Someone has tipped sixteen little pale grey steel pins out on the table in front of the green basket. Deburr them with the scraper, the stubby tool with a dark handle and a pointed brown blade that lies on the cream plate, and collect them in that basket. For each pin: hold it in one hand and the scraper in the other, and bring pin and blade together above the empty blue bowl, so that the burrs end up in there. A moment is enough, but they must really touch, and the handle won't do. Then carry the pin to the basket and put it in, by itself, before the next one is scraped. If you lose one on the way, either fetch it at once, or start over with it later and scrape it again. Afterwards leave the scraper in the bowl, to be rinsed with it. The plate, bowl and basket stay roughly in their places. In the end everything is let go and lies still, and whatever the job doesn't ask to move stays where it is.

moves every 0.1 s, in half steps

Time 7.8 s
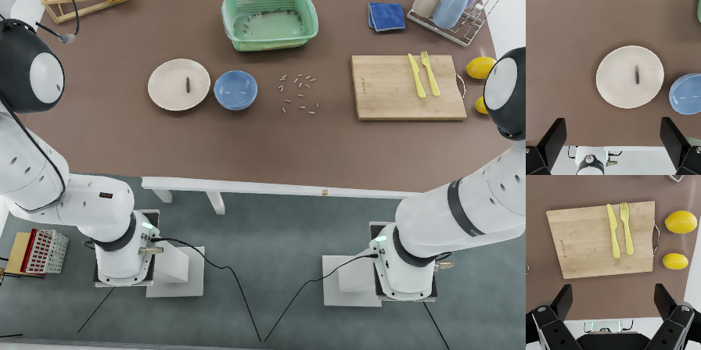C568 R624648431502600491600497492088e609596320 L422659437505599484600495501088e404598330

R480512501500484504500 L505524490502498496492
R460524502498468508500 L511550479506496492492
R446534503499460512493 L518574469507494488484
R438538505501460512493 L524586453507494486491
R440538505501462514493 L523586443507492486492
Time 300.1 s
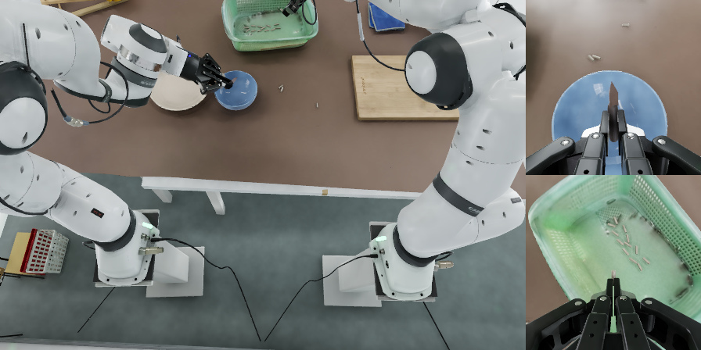C568 R520702468453587515544508589004e589614350 L479711408576564503505499400011e404595317

R506590538495516486497
R498602532495518486497
R497590528499516486497
R497586526499516486497
R499576522501518486497
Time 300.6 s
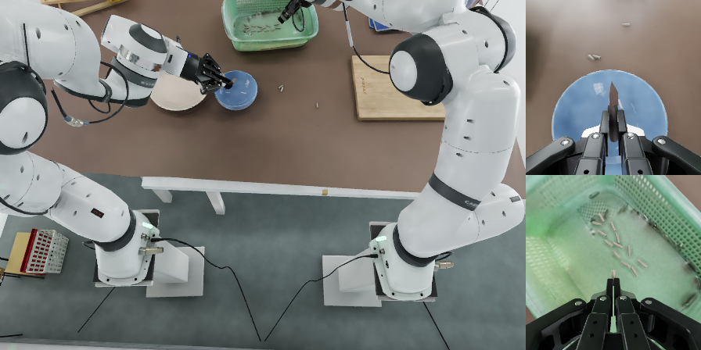C568 R517714473455588516551511585004e586621357 L479711408576564503505499400011e404595317

R503568518501516486497
R505562516501516486497
R507556512501514486497
R512544509501510486497
R514540509501510486497
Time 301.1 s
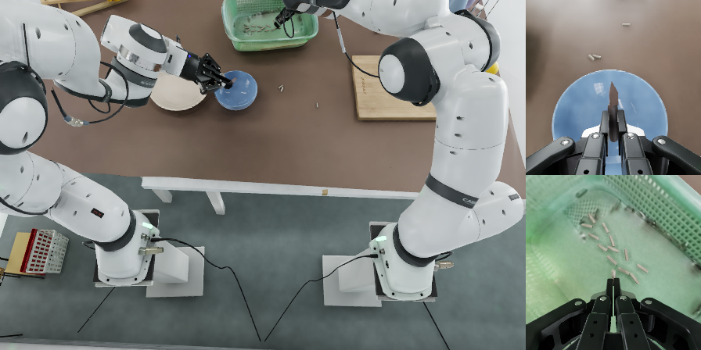C568 R514721475457588518557511581004e583625359 L479711408576564504505499400011e404595317

R514538509501512486497
R514540509501514486497
R512544507501514486497
R512546507503514486497
R514540505503512486517
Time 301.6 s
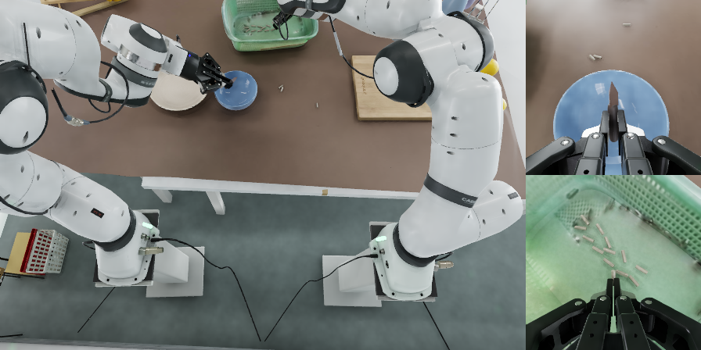C568 R513723476459589520562511577004e581627359 L479711408576564504505499400011e404595317

R516534505503508488517
R518528503503506488517
R520526503503504488506
R520524503501504488500
R520524501501504488500
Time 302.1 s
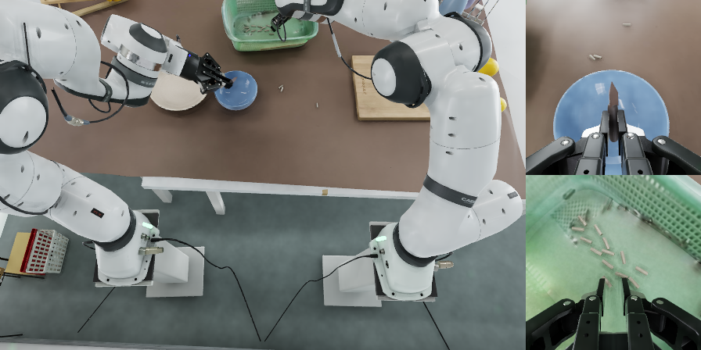C568 R513724476459589521564511576021e581628360 L479711408576564504505499400011e404595317

R520524501501504488500
R520526501501502488500
R520526501501502488500
R520526501501502488500
R520526499501502488500
R522528499501502488500
R518524499501502490500
R514520499501502490500
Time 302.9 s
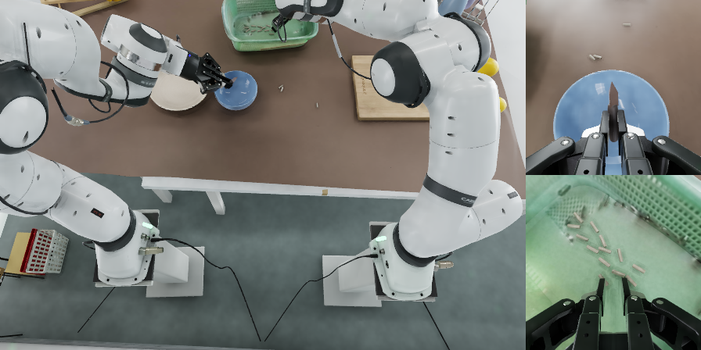C568 R514726477461589521564510576021e581628360 L479711408576564504505500400011e404595317

R514516499501502490500
R512516499501502490500
R512514499502502492500
R512514499502502492500
R512514499502502492500
R512514499502502492500
R512516499502502492500
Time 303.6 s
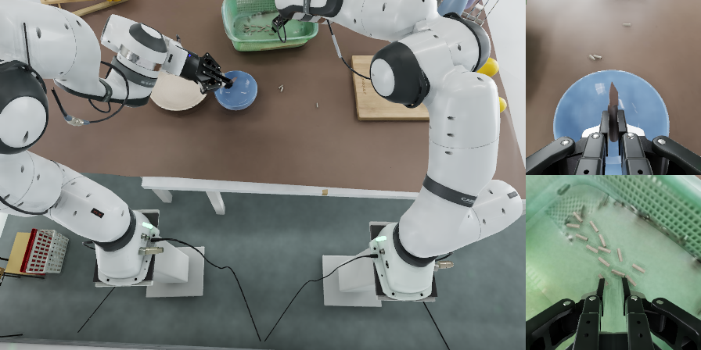C568 R514726477461590521564509576021e580628360 L479711408576564504505500400011e404595317

R512516499502502492500
R510514497502502494500
R510512497502502494500
R510510499502502494500
R510510499502502494500
R508510498502502494500
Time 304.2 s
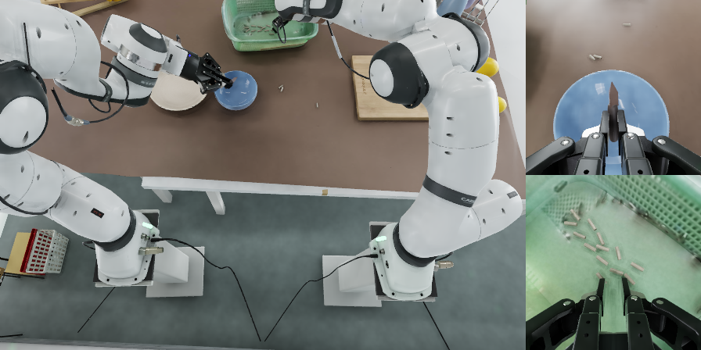C568 R514726477462590521564509576021e580628360 L479711408576564504505500400011e404595317

R508510498
R521474489492508498500
R537440480484514503500
R552398465474518505500
R564366453468518508500
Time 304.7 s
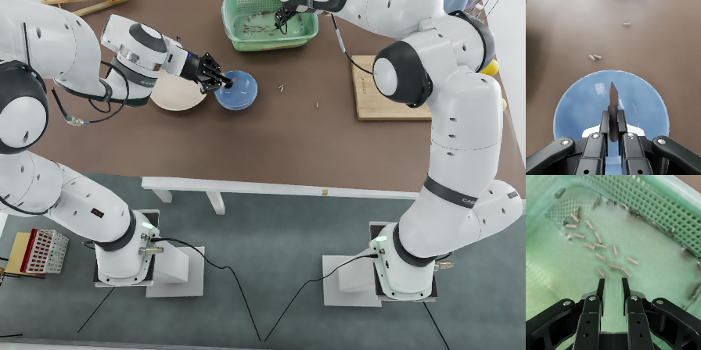C568 R518719476462591518569515571021e582625358 L479711408576564504505500400011e404595317

R570366422466520510500
R571380398467520512500
R560428381468518510500
R551468369470516508500
R543496368472516505500
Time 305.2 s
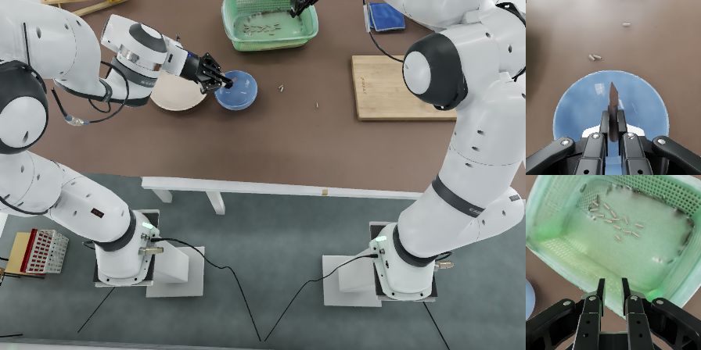C568 R528699463458591505575531559021e590613349 L479711408576564503505500400011e404595317

R532508390480512505500
R533508392480512505500
R536504390480514505500
R540502382478514505500
R537498396482512505500
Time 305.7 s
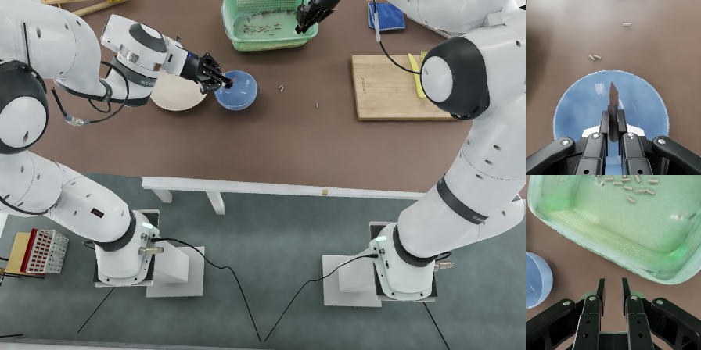C568 R531701448456590498577539550021e593606340 L479711408576564504505500400011e404595317

R537496392480512505500
R536496388480514505500
R540496380476514505500
R535498398482512503500
R537496396482512503500
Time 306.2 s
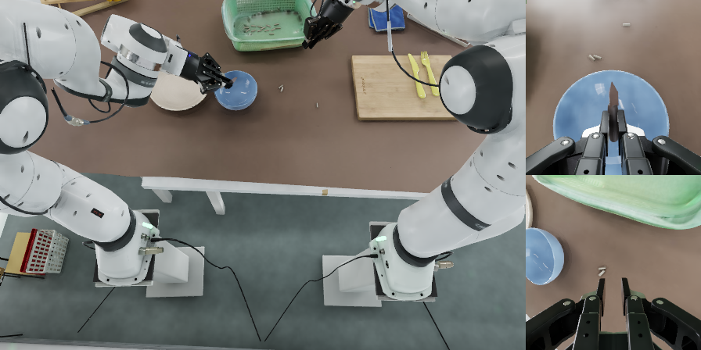C568 R535700434454589491579545541021e596601332 L479711408576564504505500400011e404595317

R537496392480514503500
R538496380478514505500
R535496398482512505500
R535502398480514505500
R535510394478516503500
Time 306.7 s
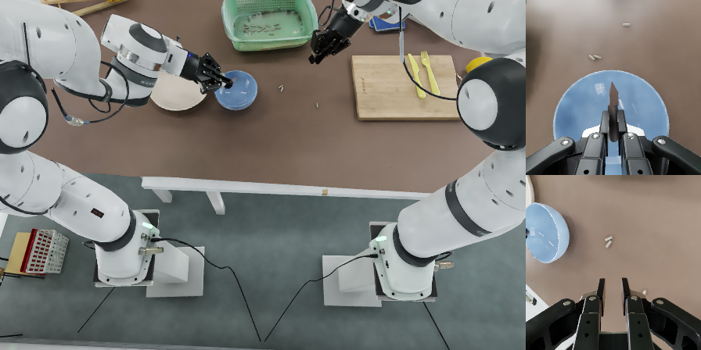C568 R540700419452586484581550530021e599597323 L479711408576564504505500400011e404595317

R533514396476516503500
R531530406483518489500
R526538421491520478500
R521532439497516478500
R518536451503514472500
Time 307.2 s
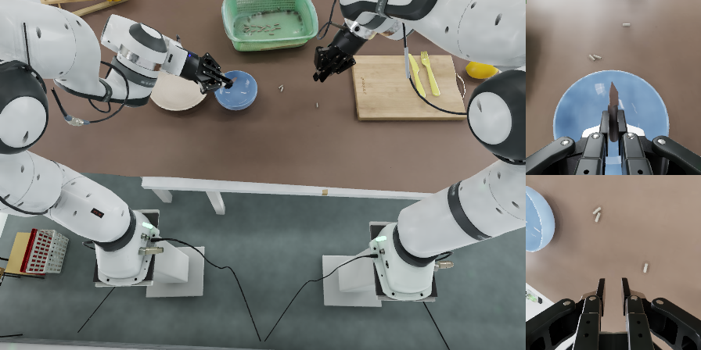C568 R543705408457588480587547517021e600595317 L479711408576564504505500400011e404595317

R516536459505514472500
R518536465505512472500
R516534469505510474500
R519524473503508480500
R519522477505508482500
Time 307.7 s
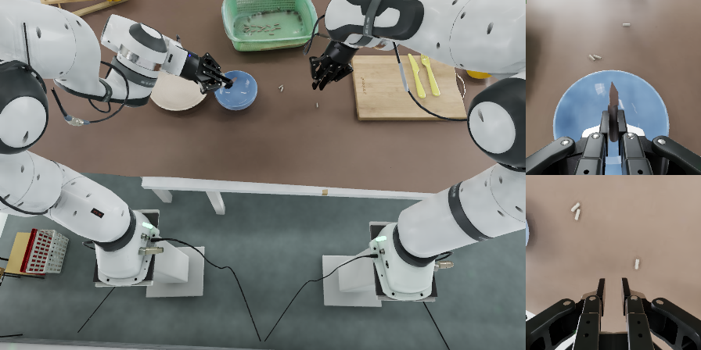C568 R543711405469594484594533511021e599595315 L479711408576564504505500400011e404595317

R519522479505510480500
R519524479507510476500
R515524477507510476500
R513522477507508478500
R513518479505506486500
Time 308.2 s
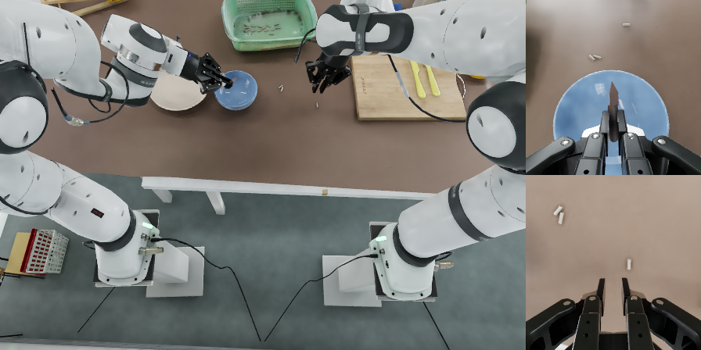C568 R543714404479597487597522506021e598595315 L479711408576564504505500400011e404595317

R515512483503504490500
R517510485504502494500
R519508487504500494500
R517508485
R517508485
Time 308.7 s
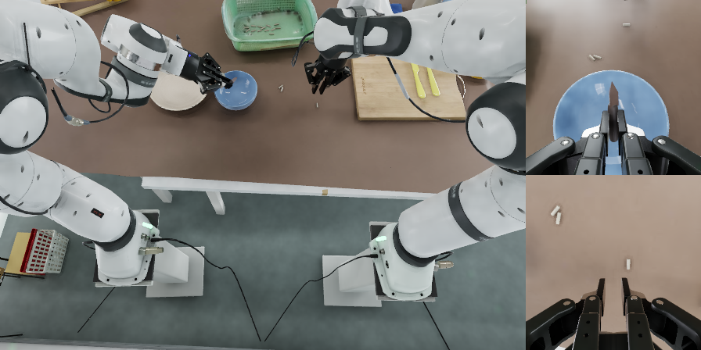C568 R543714404481597488598520506021e598595315 L479711408576564504505500400011e404595317

R517508485
R515508485
R515508485
R513506485
R511502487
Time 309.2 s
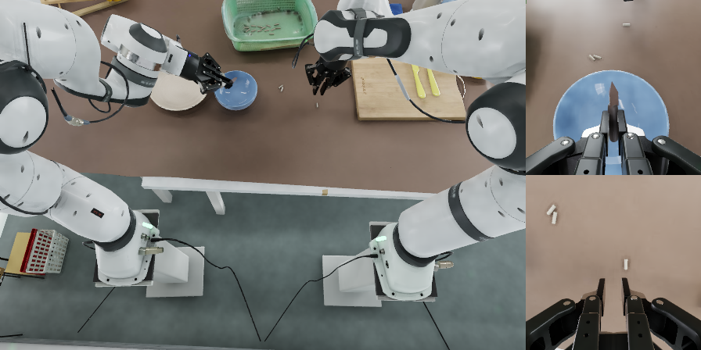C568 R544715404482598488598519506021e598595315 L479711408576564504505500400011e404595317

R511502487
R509500488
R507498490
R505498490
R506498492
R506498492
R506498492
R506498492
R506498492
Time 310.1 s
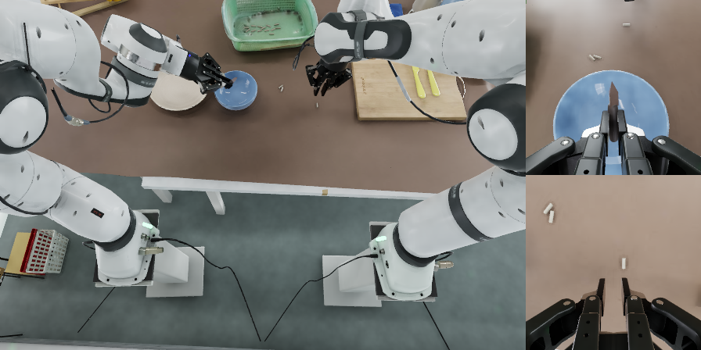C568 R545715403482598488598518506021e598595314 L479711408576564504505500400011e404595317

R506498492
R504498494
R502498496
hold
hold
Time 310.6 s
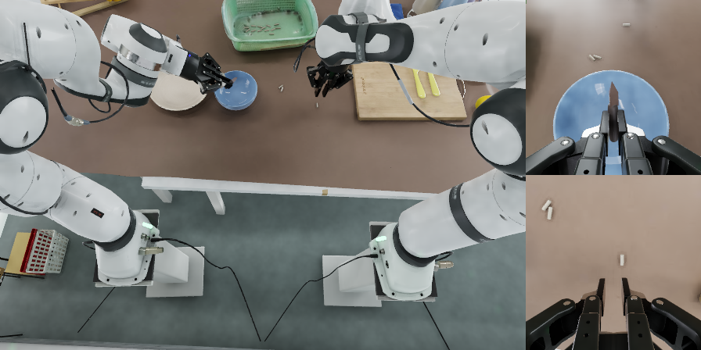C568 R546715402483598489598518506021e599594313 L479711408576564504505500400011e404595317

hold
hold
R500526498504500494500
R502548496507500488500
R500546494505500490500
R496552492505500488500
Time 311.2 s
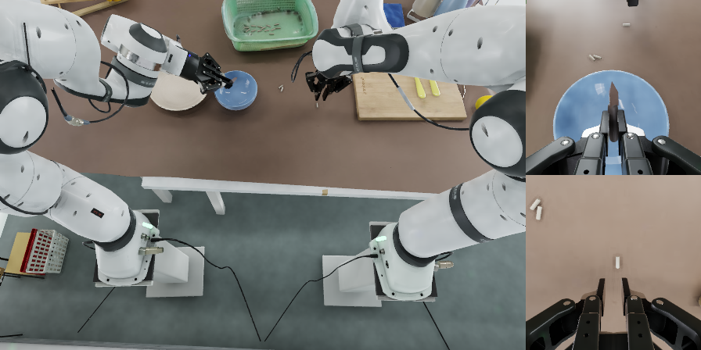C568 R546719401488599493599512506021e598594313 L479711408576564504505500400011e404595317

R498552498505500488500
R498550502505500488500
R496548502507500488500
R496544502507500488500
R496538502505500488500
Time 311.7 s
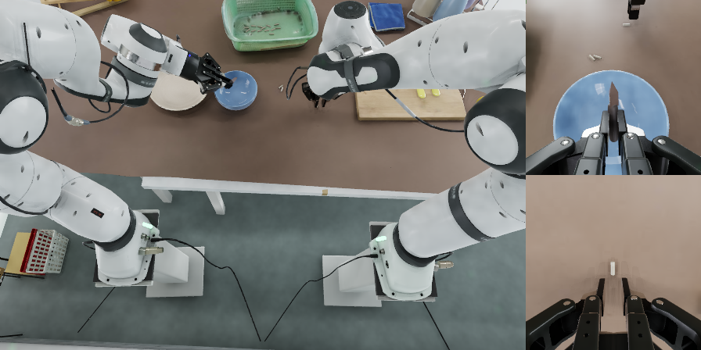C568 R547726400497600499600503507021e597595314 L479711408576564504505500400011e404595317

R496528502504500492500
R496526504
R496526506
R498526508
R498526508
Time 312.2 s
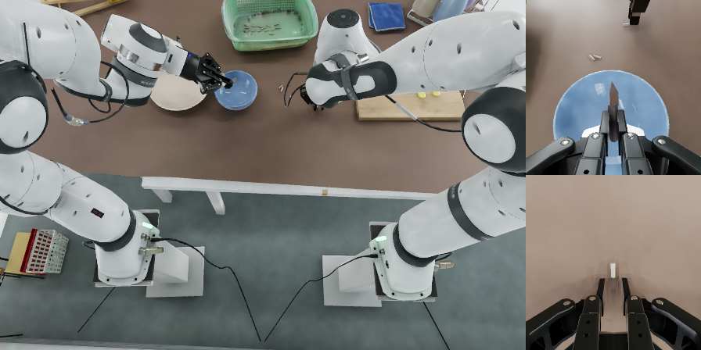C568 R546729399500600501600500507021e596595315 L479711408576564504505500400011e404595317

R498526508
R498524508
R498520508
R498518508
R498514508
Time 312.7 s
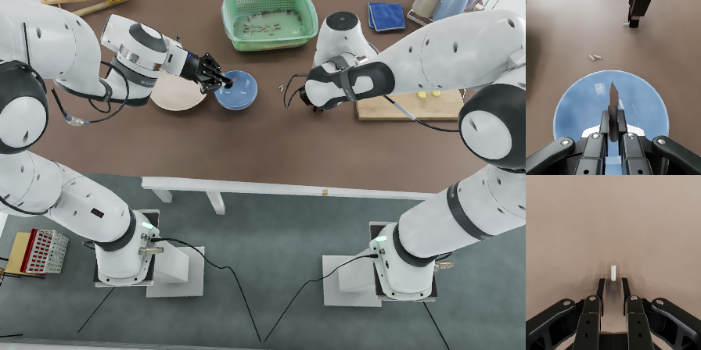C568 R546730399500600501600500507021e595596317 L479711408576564504505500400011e404595317

R498514508
R498512508
R498512508
R498512508
R498512508
R498512508
R498512508
R498508508
R498506508
R499506510
R499506512
R499506512
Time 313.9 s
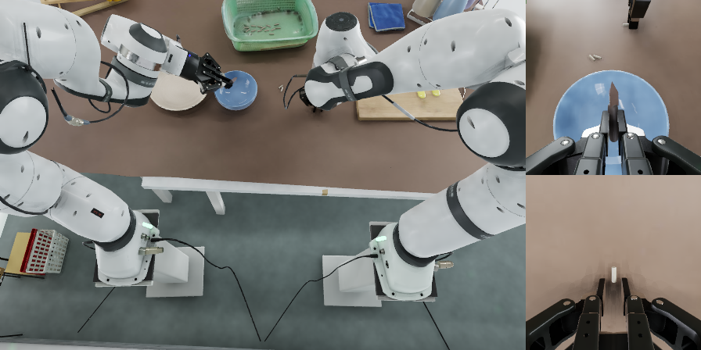C568 R546731400500600501600500507021e595596317 L479711408576564504505500400011e404595317

R501506512
R501506510
R501506510
R501506510
R503506510
R502506508
R502506508
R502506508498502498486
R502506508498502498486
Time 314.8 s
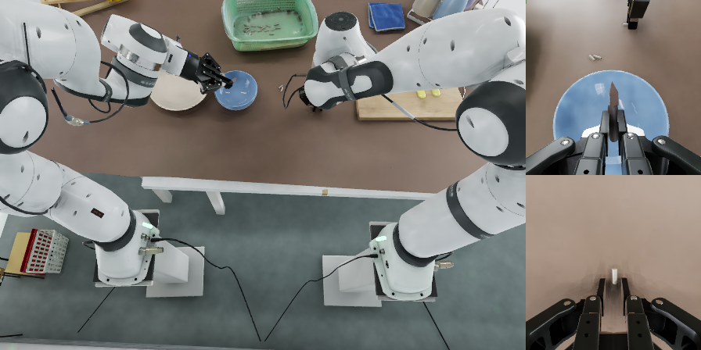C568 R546731400500600501600500507014e595596318 L479711408576564503505500400011e404595317

R502506508498500500481
R502504508498500500493
R502504508498500500494
R502502508
R502496508
R502490508
R494472508498486504497
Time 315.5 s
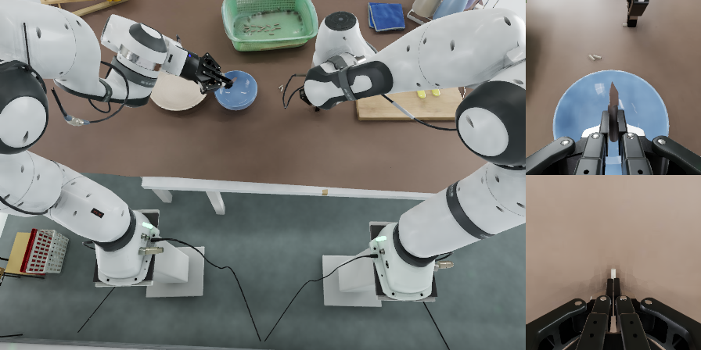C568 R546731400500600501600500507004e595596318 L479711408576564503505500400011e404595317

R486456509497472510497
R468452508497460516497
R456452504497454520497
R446454503499452520497
R440456499499450520497
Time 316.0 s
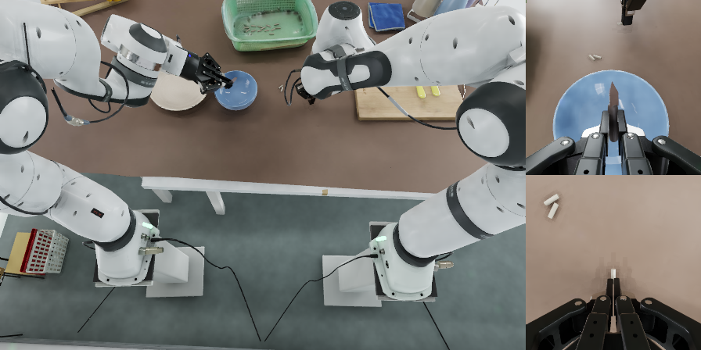C568 R539726404491600502595508532004e595596318 L479711408576564503505500400011e404595317

R434458497501450522497
R430460498501450522497
R430462500503450522497
R430464502505450522497
R428466504505450524497
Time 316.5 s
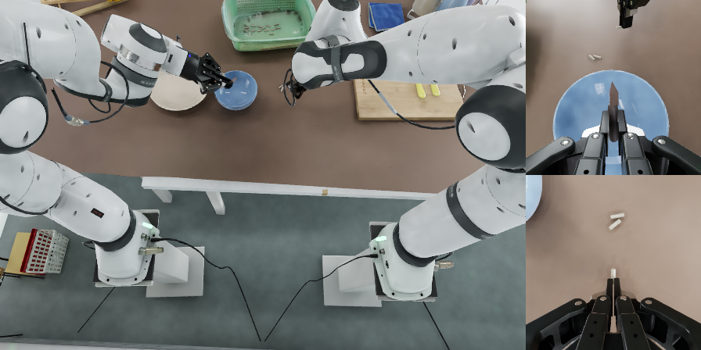C568 R528720404479598501579516560004e594596317 L479711408576564503505500400011e404595317

R426468506507450524497
R426472510509452524497
R425474512509452524497
R423476512511452523497
R421476514513452525497
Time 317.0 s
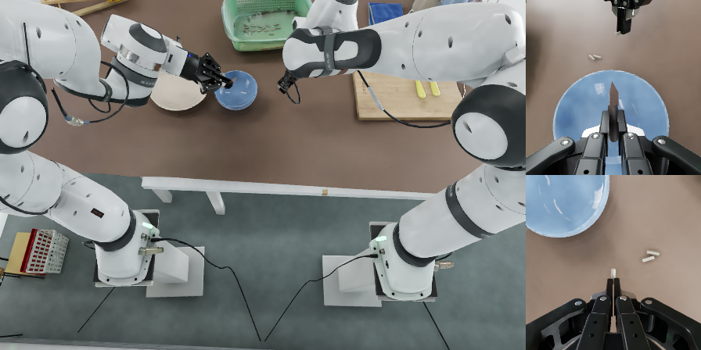C568 R517715406468595500555519582004e593596319 L479711408576564503505500400011e404595317

R421478514513452525497
R421478514515454525497
R421480514517454525497
R419482512517454525497
R418484510519456525497
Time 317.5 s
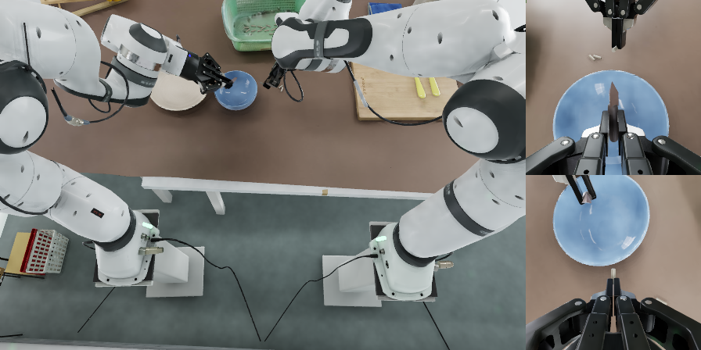C568 R504712407456590499526514595004e590598322 L479711408576564503505500400011e404595317

R418486508519456525497
R438488507515468519497
R444490505513472519497
R448490505513474517497
R450490505513474517497
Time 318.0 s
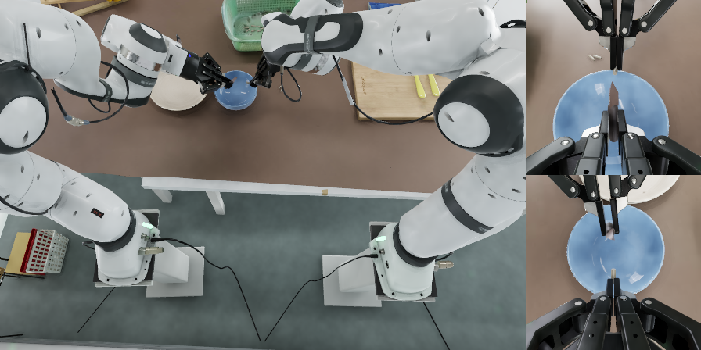C568 R495711408449586498506505600004e588599325 L479711408576564503505500400011e404595317

R460490504511480515497
R464488506507486514497
R468486506505490512497
R470484506505490512497
R472484505503492510497
